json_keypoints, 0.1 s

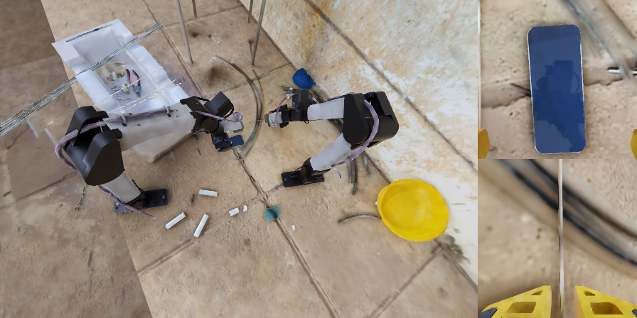R 334 -271 17, 44 47 -76, 82 14 56, 13. L 213 -16 92, 6 -38 -92, -99 -17 0, 86. Camera -82 24 702, 29 -13 -95, -15 -98 9
{"right": {"points": [281.0, -327.4, 108.7, 320.5, -273.5, 7.7, 347.4, -268.8, 26.2]}, "left": {"points": [205.5, 29.8, 202.9, 161.0, -24.5, 92.2, 265.3, -6.8, 92.1]}}

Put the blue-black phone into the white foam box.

{"right": {"points": [269.9, -338.2, 140.0, 311.2, -280.9, 41.5, 338.5, -276.4, 61.5]}, "left": {"points": [205.8, 15.4, 166.6, 162.0, -35.3, 53.8, 266.0, -13.2, 53.6]}}
